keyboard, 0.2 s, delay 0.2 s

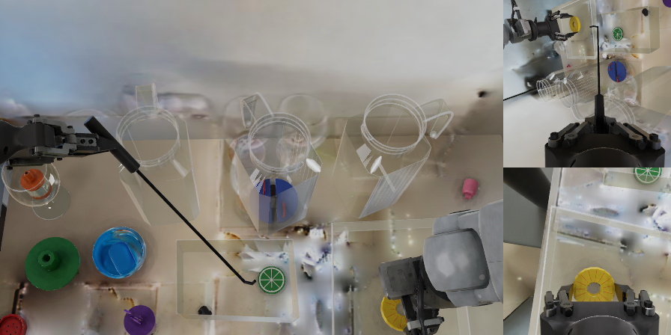R 227 925 168, -1 100 -1, -20 1 98, 64. L -174 653 312, 72 64 27, -68 72 11, 14. Camera 962, 0 92 40, 100 0 0

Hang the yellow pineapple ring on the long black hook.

R> a32 r23 s4 k1 q7 j9 x15 L> x14
